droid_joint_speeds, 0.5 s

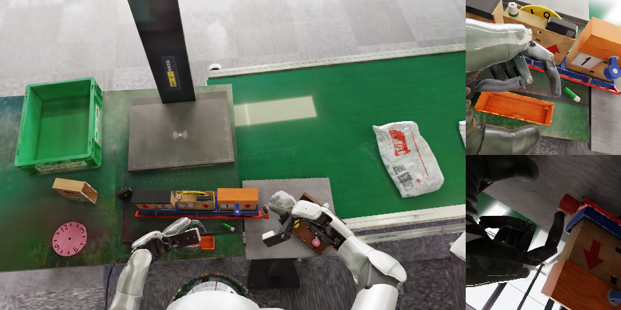R joints -49 -38 68 -79 39 12 -18, 407 -188 70, 2 4 -100, 55 83 4, 39, tips 23 111 119, 23 157 123, 2 108 56, -15 114 66, -36 110 60. L joints -9 3 -15 -101 -21 -46 12, 315 77 147, -32 -73 -60, -93 35 7, 36, tips 21 -111 124, 23 -157 127, 2 -109 60, -15 -115 69, -37 -114 64. Camera 73 -34 1300, 43 -1 -90, -3 -100 -1

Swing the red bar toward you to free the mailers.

[0.02, -0.01, 0.00, -0.02, 0.00, -0.01, 0.01, 0.53, 0.000, 0.000, 0.000, 0.000, 0.000, 0.000, 0.000, 0.000, 0.000, 0.000, 0.000, 0.000, 0.000, 0.000, 0.000, 0.00, 0.00, 0.00, 0.00, 0.00, 0.00, 0.00, 0.60, 0.000, 0.000, 0.000, 0.000, 0.000, 0.000, 0.000, 0.000, 0.000, 0.000, 0.000, 0.000, 0.000, 0.000, 0.000]
